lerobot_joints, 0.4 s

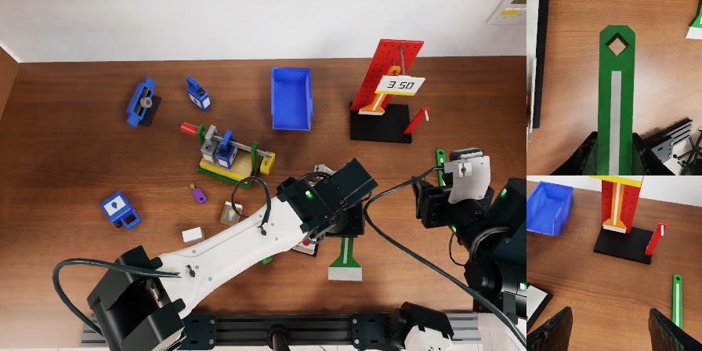R joints -16 43 44 -37 -16 -17, 266 -271 238, 82 6 -57, 12 -99 7, 54. L joints -56 101 78 -40 13 -56, 206 -131 146, 6 -50 -87, -8 -87 49, 22. Camera 56 36 790, 37 1 -93, -1 -100 -1
{"right_j1.pos": -16.0, "right_j2.pos": 43.4, "right_j3.pos": 43.6, "right_j4.pos": -36.9, "right_j5.pos": -16.3, "right_j6.pos": -16.7, "right_grip.pos": 59, "left_j1.pos": -56.3, "left_j2.pos": 100.9, "left_j3.pos": 78.3, "left_j4.pos": -40.1, "left_j5.pos": 12.8, "left_j6.pos": -56.2, "left_grip.pos": 23}

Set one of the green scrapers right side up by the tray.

{"right_j1.pos": -17.5, "right_j2.pos": 67.3, "right_j3.pos": 63.5, "right_j4.pos": -50.9, "right_j5.pos": -0.6, "right_j6.pos": -1.2, "right_grip.pos": 56, "left_j1.pos": -70.4, "left_j2.pos": 122.1, "left_j3.pos": 87.8, "left_j4.pos": -43.1, "left_j5.pos": -17.6, "left_j6.pos": -53.9, "left_grip.pos": 8}
